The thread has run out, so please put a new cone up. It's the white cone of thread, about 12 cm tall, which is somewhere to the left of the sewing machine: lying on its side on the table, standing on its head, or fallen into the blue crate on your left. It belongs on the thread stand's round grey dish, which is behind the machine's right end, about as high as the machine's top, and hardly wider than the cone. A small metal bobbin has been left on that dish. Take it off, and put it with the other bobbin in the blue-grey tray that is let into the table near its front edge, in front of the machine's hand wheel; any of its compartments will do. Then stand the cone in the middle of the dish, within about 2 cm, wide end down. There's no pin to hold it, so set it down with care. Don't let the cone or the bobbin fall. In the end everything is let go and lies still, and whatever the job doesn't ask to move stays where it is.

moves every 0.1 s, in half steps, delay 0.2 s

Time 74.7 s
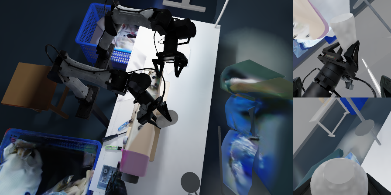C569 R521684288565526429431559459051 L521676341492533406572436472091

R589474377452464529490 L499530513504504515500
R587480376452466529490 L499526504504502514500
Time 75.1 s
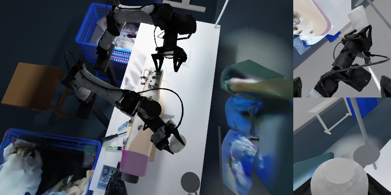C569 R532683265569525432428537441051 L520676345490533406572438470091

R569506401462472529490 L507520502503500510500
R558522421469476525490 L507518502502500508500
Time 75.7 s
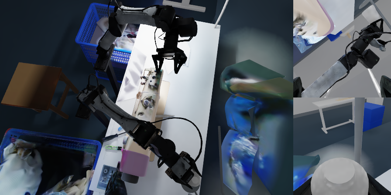C569 R546685238574522437434506425051 L520679345488534407575442469091

R514504492494492502490
R510498497496494499490
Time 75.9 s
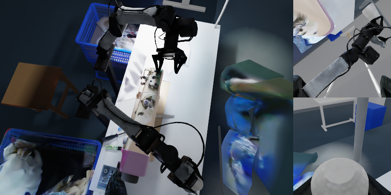C569 R548688235575523438436502423051 L520679345488534407575442469091

R509496496
R507496496
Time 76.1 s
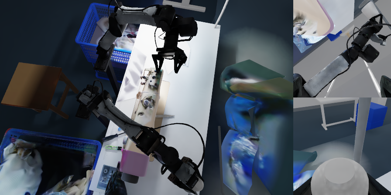C569 R548689235575524439437500423051 L520678345488533407575441469091

R507496496
R507496496
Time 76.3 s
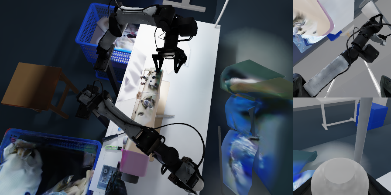C569 R548688235576524439437500422051 L520678345488533407575441469091

R505498495
R503498495
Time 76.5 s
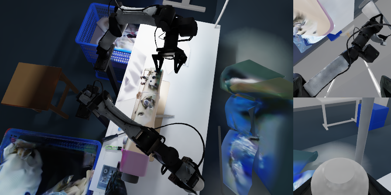C569 R549688235576523439438500422051 L520678345488533407575441469091

R501496496
R501494498
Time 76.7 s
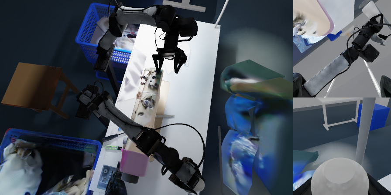C569 R549689235576523440438500421051 L520678345488533407575442469091

R502494499
R502496501
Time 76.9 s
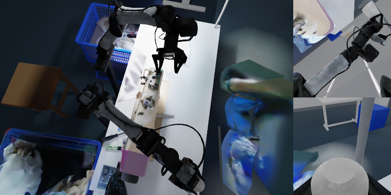C569 R549689235577523440438500421051 L520678345488533407575442469091

hold
hold
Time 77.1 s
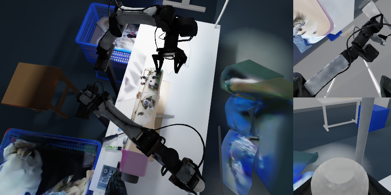C569 R549688235577522440438500421051 L520678345488533407575441469091

hold
hold
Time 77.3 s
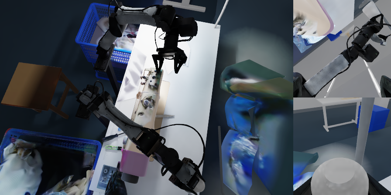C569 R549688235577522440438500421051 L520678345488533407575441469091

R500508500
R500514500
R500522500
R498534501
R499540502
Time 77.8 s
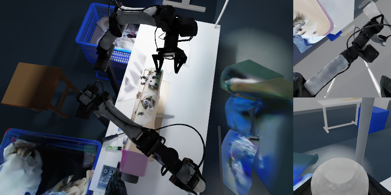C569 R549687234577520439438500421051 L521678345488533407575441469091

R497532503
R495514503
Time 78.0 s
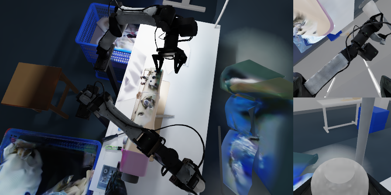C569 R550690234577521440438500421051 L521678345488533407575441469091

R493506504
R493506506
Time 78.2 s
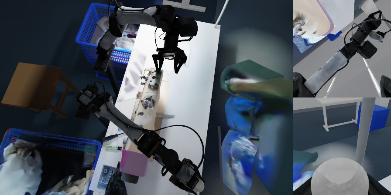C569 R550692234577521440438500421051 L521678345488533407575441469091

R491506506
R491506506
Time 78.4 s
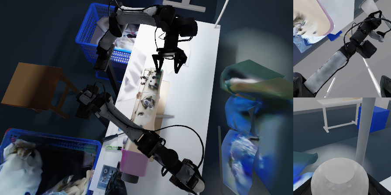C569 R550692234577520439438500421051 L521678345488533407575441469091

R491508506503500505490
R491508506505500505490
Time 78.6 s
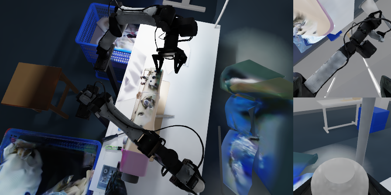C569 R550692234577519439438500421051 L521678345488533407575441469091

R493508504505500505490
R495508503503500505490
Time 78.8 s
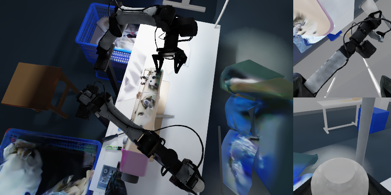C569 R550692234577519439438500421051 L521678345488533407575441469091

R495506503503500505490
R497506503
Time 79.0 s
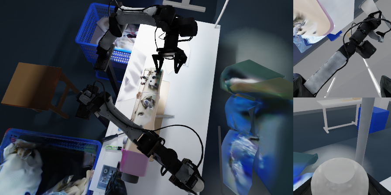C569 R549692234577520439438500421051 L521678345488533407575441469091

R499506502
R500506500
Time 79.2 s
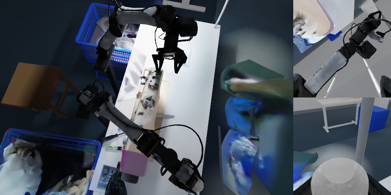C569 R549692234577521439438500421051 L521678345488533407575441469091

R500506500
R500506500
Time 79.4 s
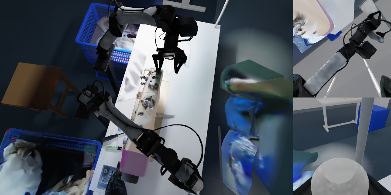C569 R549692235577521440438500421051 L521678345488533407575441469091

R500506500
R500506500
R500504500
R500506500
R500504500
R500504500
R500504500501500502536
R500504500501500502536
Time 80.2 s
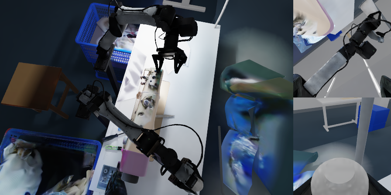C569 R549692235577521440438500421051 L521678345488533407575441469091

R502502499500500500526
R503488497497500495500
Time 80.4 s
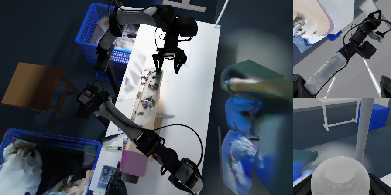C569 R549694235576524440438500421072 L521678345488533407575441469091

R503484497496500493500
R503484497496500493500
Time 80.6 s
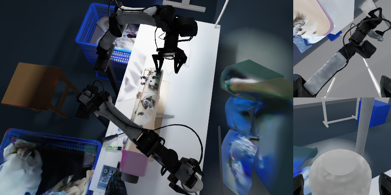C569 R548695235576526440438500421085 L521678345488533407575441469091

R485478512496500493500
R464472528497500495500
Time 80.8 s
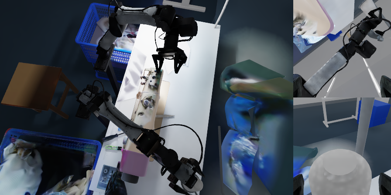C569 R548695235576525440438500421085 L521678345488533407575441469091

R437460550
R423432562494500491500
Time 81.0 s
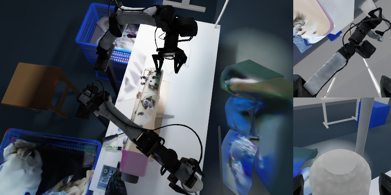C569 R547696236576526440438500421085 L521678345488533407575441469091

R425418559491500488500
R433424553491500488500
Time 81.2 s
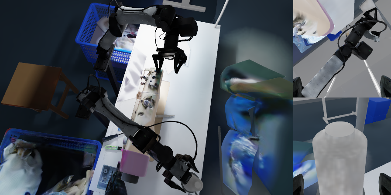C569 R542697240575529441438500421085 L521678345488533407575441469091

R452448538494500491500
R464478528
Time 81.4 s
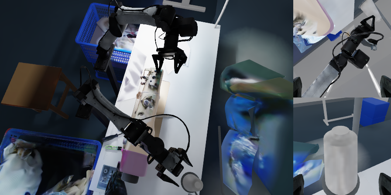C569 R536690245576525440438500421085 L521678345488533407575441469091

R481496515
R491504506
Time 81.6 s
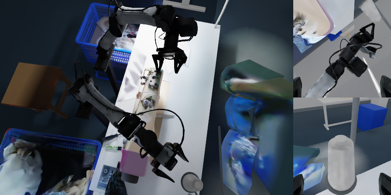C569 R531685249577522440438500421085 L521678345488533407575441469091

hold
hold
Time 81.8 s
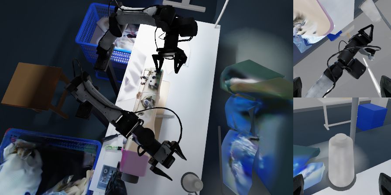C569 R530685250577522440438500421085 L521678345488533407575441469091

hold
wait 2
R498496501
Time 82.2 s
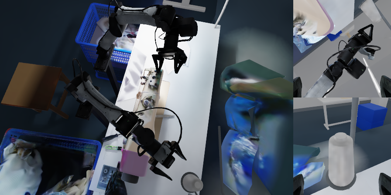C569 R530685250577523440438500421085 L521678345488533407575441469091

R498494501
R498494501
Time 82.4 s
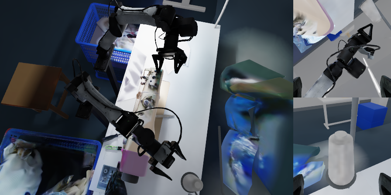C569 R530686250576523440438500421085 L521678345488533407575441469091

R498494501
hold
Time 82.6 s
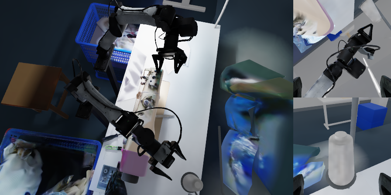C569 R530686250577523440438500421085 L521678345488533407575441469091

hold
hold
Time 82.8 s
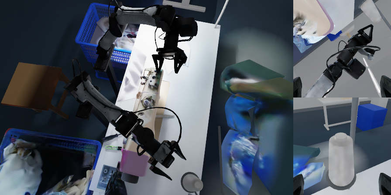C569 R530685250577522440438500421085 L521678345488533407575441469091

hold
hold
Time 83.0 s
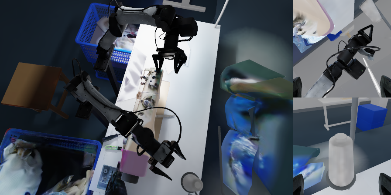C569 R530685250577522440438500421085 L521678345488533407575441469091

done
